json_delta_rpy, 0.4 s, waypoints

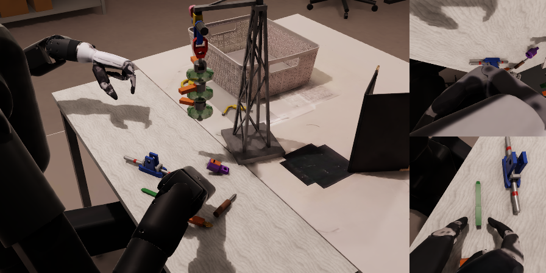R 315 -116 31, -30 53 -79, 87 49 0, 31, tips 6 92 171, 8 145 179, -12 101 122, -23 102 121, -37 101 123. L 338 213 107, -17 -79 -59, 86 -41 30, 39, tips 29 105 164, 31 166 168, 30 111 106, 50 114 101, 65 118 97. Camera 47 -779 683, 39 72 -58, 88 -48 -1

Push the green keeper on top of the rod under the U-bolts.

{"right": {"position": {"x": -3.8, "y": 6.5, "z": -19.3}, "rotation": {"roll": 0.3, "pitch": 0.3, "yaw": -0.1}, "grip": 0.30, "thumb": {"thumb_x": 0.0, "thumb_y": -0.1, "thumb_z": 0.0}, "index": {"index_x": 0.0, "index_y": 0.1, "index_z": 0.0}, "middle": {"middle_x": 0.0, "middle_y": 0.0, "middle_z": -0.1}}, "left": {"position": {"x": 0.0, "y": -0.1, "z": -0.1}, "rotation": {"roll": 0.1, "pitch": 0.0, "yaw": 0.0}, "grip": 0.47, "thumb": {"thumb_x": 0.0, "thumb_y": 0.7, "thumb_z": -0.1}, "index": {"index_x": 0.0, "index_y": -0.8, "index_z": -0.1}, "middle": {"middle_x": 0.0, "middle_y": 0.0, "middle_z": -0.1}}}
